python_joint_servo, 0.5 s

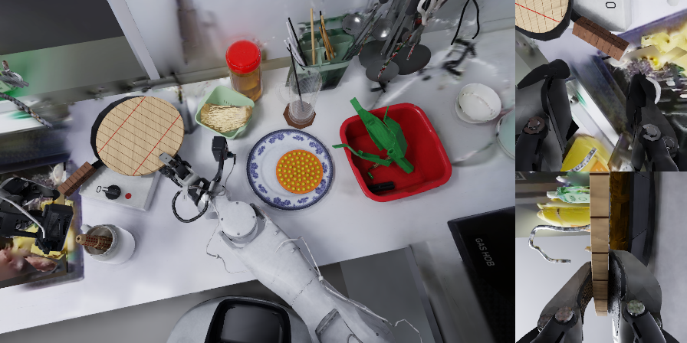R joints -49 -97 28 -53 25 -9 5, 477 259 83, 55 84 -6, -3 -5 -100, 10. L joints 45 35 -41 -133 70 -40 -3, 308 407 229, 43 -8 -90, -88 19 -44, 38. Camera 218 -6 841, 32 5 -95, 16 -99 0
right.servo_j([-0.850, -1.689, 0.482, -0.923, 0.442, -0.153, 0.083])
right.gripper.move(0.010)
left.servo_j([0.779, 0.612, -0.712, -2.328, 1.220, -0.697, -0.057])
left.gripper.move(0.038)

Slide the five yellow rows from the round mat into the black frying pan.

right.servo_j([-0.866, -1.660, 0.482, -0.962, 0.441, -0.155, 0.084])
right.gripper.move(0.025)
left.servo_j([0.802, 0.588, -0.722, -2.315, 0.874, -0.640, -0.281])
left.gripper.move(0.017)
